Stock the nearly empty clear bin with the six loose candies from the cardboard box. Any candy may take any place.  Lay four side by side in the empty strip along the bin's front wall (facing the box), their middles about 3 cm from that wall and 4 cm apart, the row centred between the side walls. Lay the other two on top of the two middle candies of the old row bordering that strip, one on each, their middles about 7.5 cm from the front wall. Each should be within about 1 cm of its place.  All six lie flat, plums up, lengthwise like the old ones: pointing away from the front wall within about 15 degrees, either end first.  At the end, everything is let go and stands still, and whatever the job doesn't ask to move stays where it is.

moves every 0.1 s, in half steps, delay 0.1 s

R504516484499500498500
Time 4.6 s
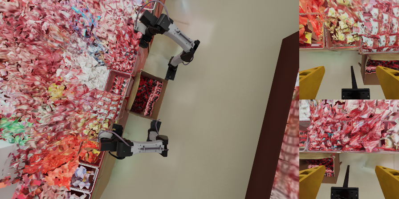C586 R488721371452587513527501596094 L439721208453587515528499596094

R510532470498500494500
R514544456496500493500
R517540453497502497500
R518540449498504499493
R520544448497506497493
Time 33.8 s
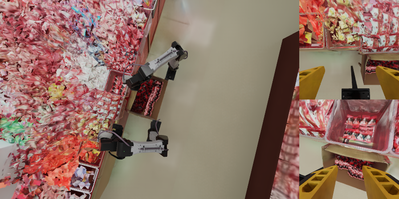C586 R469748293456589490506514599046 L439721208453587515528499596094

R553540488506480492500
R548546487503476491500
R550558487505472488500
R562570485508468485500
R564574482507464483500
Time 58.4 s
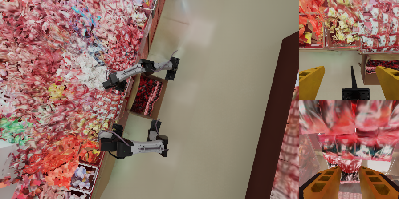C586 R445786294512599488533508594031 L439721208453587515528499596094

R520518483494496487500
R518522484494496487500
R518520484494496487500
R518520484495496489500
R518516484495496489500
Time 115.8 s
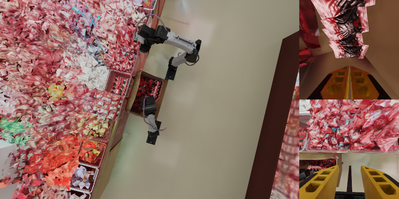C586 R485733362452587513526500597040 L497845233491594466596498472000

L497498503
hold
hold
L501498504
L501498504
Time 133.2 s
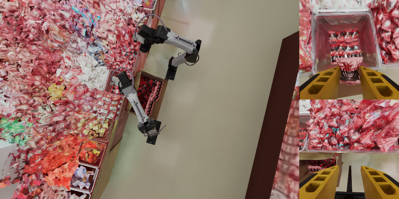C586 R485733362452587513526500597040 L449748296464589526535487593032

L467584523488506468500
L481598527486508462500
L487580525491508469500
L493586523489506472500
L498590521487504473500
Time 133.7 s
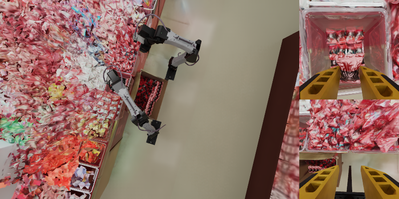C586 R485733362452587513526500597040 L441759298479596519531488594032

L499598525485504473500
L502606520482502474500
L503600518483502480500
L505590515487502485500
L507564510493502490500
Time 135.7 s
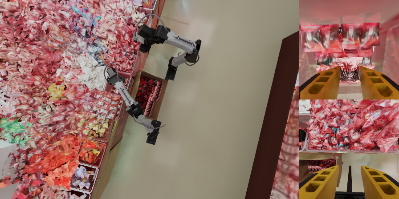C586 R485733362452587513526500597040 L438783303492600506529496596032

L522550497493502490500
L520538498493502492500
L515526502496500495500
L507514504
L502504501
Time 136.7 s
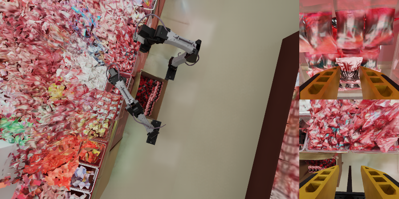C586 R485733362452587513526500597040 L441789303496600503529498596035

L498496501
L496496501
L496496501
L496496501
L495492504
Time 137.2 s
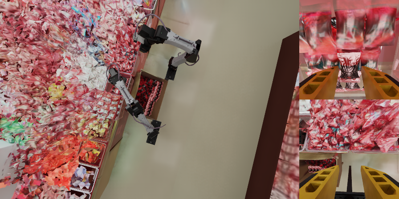C586 R485733362452587513526500597040 L441790303497600503529499596040

L496492501
L496494501
hold
hold
L498482499
L498468499502502501500
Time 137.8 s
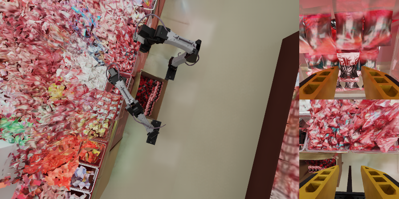C586 R485733362452587513526500597040 L441789303496600503529498596040

L496454499506502505500
L495448497507502504500
L494426494512502507500
L492402494517502509500
L493374485524502516500
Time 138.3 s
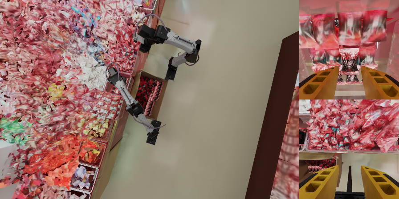C586 R485733362452587513526500597040 L441785302496600504530498595040

L496360480528502523500
L508352472528504531500
L522352468526504538500
L553374454519506542500
L582396448514508544500
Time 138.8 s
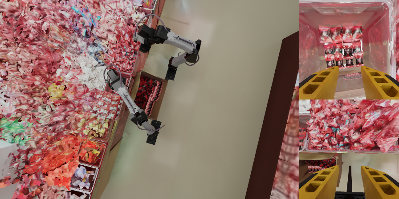C586 R485733362452587513526500597040 L443760300481596522532485593040

L594432446506512532495
L584460447501512523495
L571480447498510515495
L548490458497506511495
L548496460499510509495
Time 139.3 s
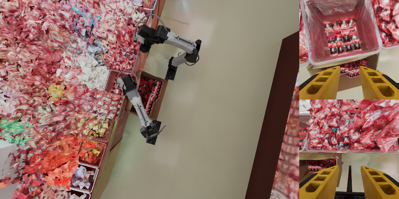C586 R485733362452587513526500597040 L461750292471591529545487588033

L553506454498516507495
L566512444497522503495
L550504459499518504495
L546514461499520502495
L547532456498524499495
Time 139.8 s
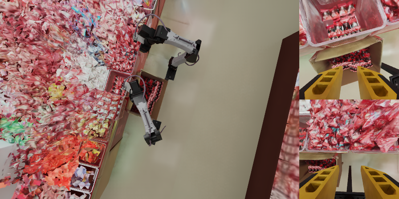C586 R485733362452587513526500597040 L471753284473592529553489584024

L556548445494530495495
L544532459497526497495
L543534462497526497495
L544542459497528497495
L551556447494532495495
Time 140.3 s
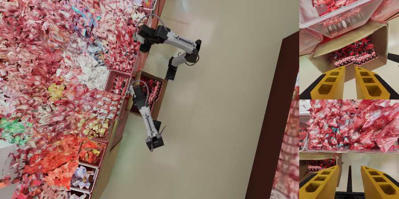C586 R485733362452587513526500597040 L479761276479594528563491577015

L540540459497528497495
L539542463498530499495
L541550464498532499495
L550564451493536498495
L539546463496528499500
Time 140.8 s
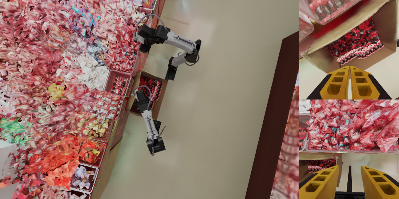C586 R485733362452587513526500597040 L486772268486596526575493566000

L537546470498530501500
L538554474501534502500
L542562466499536502508
L543570470499542502500
L543572476501544504500
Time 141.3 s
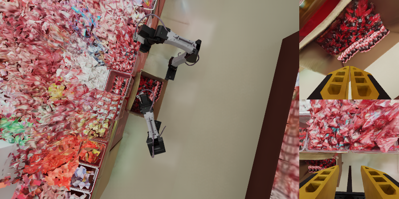C586 R485733362452587513526500597040 L492783263491596525585494552000

L537560478501540504500
L538568480499542504500
L538576488502546506500
L535568483499538504500
L534570481499540504500
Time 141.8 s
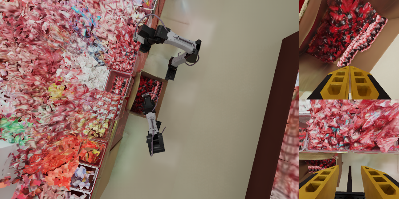C586 R485733362452587513526500597040 L499796264495595532596496527000

L534574494506544505500
L530562489501536504500
L532568482499540502500
L532570496507544504500
L530560489502536501500
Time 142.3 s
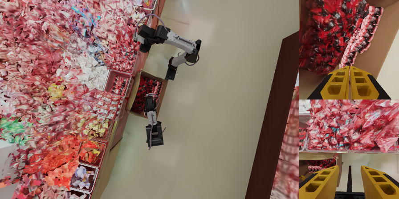C586 R485733362452587513526500597040 L503808267499592539600498505000

L533566479498536501500
L532568496504538501500
L534568494502536501500
L534574487498532501500
L531572499502528499500
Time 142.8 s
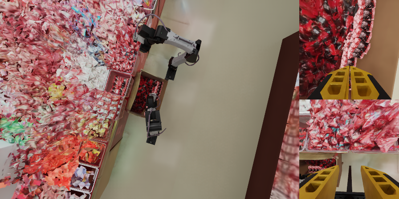C586 R485733362452587513526500597040 L507822271506590543599501485000

L526560496499522498500
L522552510499516498500
L520542525506512498500
L518536524506510498500
L516532512502508499500
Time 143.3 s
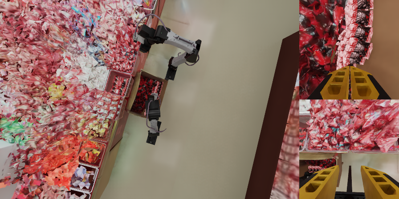C586 R485733362452587513526500597040 L510835273510590542597500475000

L514526512502506499500
L513522515
L511516509
L510512505
L508512506
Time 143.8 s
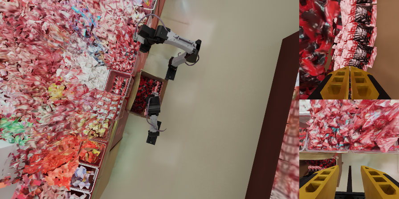C586 R485733362452587513526500597040 L511842275511590542596500473000

L509512508
L508512506
L508510506
L507506504
L507500502
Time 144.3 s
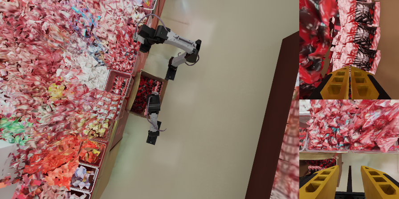C586 R485733362452587513526500597040 L512845277512590542596500473000

L506498500
L504496499
L506496498
L506496498
L505498496
L502500493
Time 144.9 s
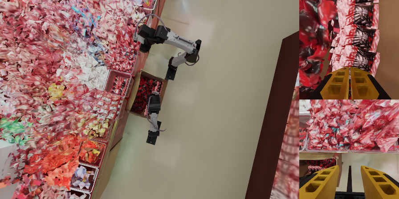C586 R485733362452587513526500597040 L513845278512590543596500472000

L500500494
L500500492
L500500492
L498500494
hold
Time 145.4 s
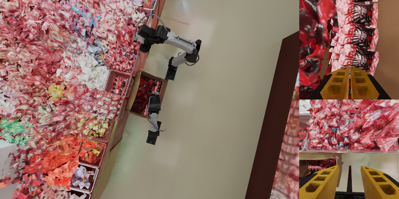C586 R485733362452587513526500597040 L513845277512590542596500472000

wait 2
L501504504
L502510508
L503514510
L504518511
L503516518
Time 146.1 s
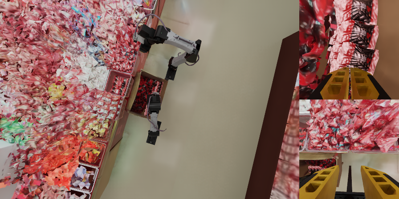C586 R485733362452587513526500597040 L513846276512590541596500472000

L505516522
L503512518
L500508515
L498504513
L498502513
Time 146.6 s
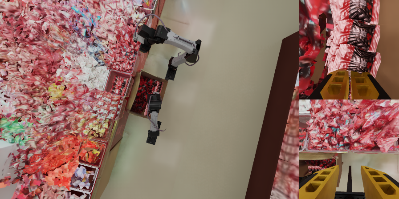C586 R485733362452587513526500597040 L514848277512590541596500472000

L498502513
L498502513
L499502511
L499502504
hold
hold
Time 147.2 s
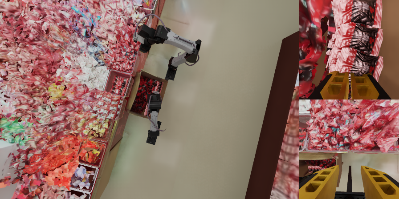C586 R485733362452587513526500597040 L514848279512590542596500472000

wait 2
L501506502
L501510502
L501512504
L503510503
L500506500
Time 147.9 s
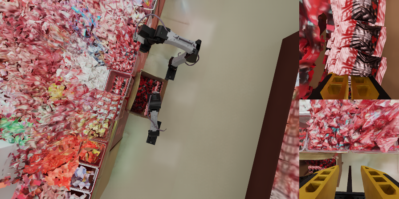C586 R485733362452587513526500597040 L514850279512590542596500473000

L499504498
L498502492
L498502486
L494502473
L490502459
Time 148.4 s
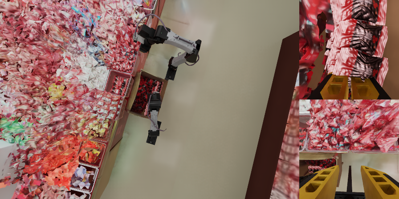C586 R485733362452587513526500597040 L514850279511589543596501473000

L488502447
L486504441493502498500
L484508434491502499500
L486508433491504499500
L491488444481504500500
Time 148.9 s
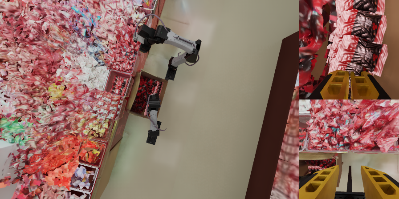C586 R485733362452587513526500597040 L512850274511588546596502473000

L495468456471504503500
L494460466464502507514
L490460486470502511510
L485470498475502514515
L485478513479504515510
